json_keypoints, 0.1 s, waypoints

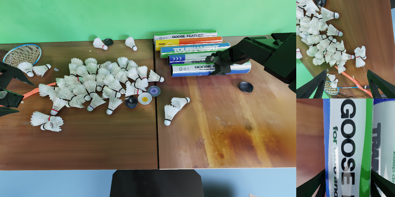R 721 -273 42, 32 38 -87, 93 6 37, 64. L 392 359 289, 29 -5 -96, -90 33 -29, 71. Base. Camera 221 24 562, 52 4 -85, 2 -100 -3
{"right": {"points": [681.6, -317.9, 146.4, 681.9, -275.4, 26.6, 759.2, -270.1, 57.8]}, "left": {"points": [357.7, 365.4, 403.4, 351.1, 374.6, 275.5, 433.1, 344.1, 301.7]}, "base": [0.0, 0.0, 0.000]}

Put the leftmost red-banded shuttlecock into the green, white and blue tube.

{"right": {"points": [682.1, -318.4, 138.6, 688.1, -275.1, 21.8, 750.9, -269.9, 46.6]}, "left": {"points": [357.9, 364.9, 403.2, 350.6, 375.4, 275.1, 433.6, 343.5, 301.4]}}
